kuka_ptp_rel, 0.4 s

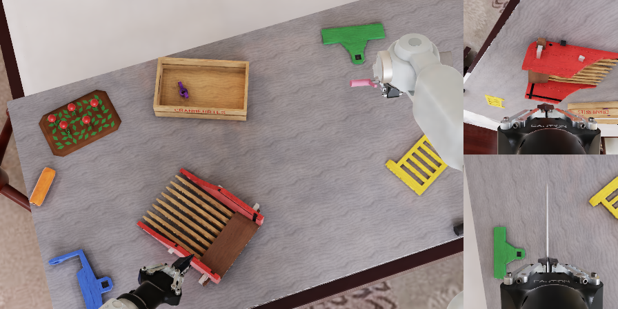R joints 52 51 -118 58 -139 11 46, 674 -461 195, 32 -14 -94, -93 13 -34, 5. L joints -73 -32 124 -136 77 0 12, 382 40 249, 47 -65 -60, 72 67 -16, 0. Camera 164 15 1458, 32 -8 -95, -25 -97 0

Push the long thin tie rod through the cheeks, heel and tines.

R: PTP_REL {A1 2.43, A2 0.49, A3 1.36, A4 3.70, A5 1.35, A6 0.43, A7 1.99}
R: GRIP(0.0)
L: PTP_REL {A1 -0.08, A2 4.39, A3 -1.38, A4 2.63, A5 -3.57, A6 0.70, A7 -5.08}
L: GRIP(29.0)
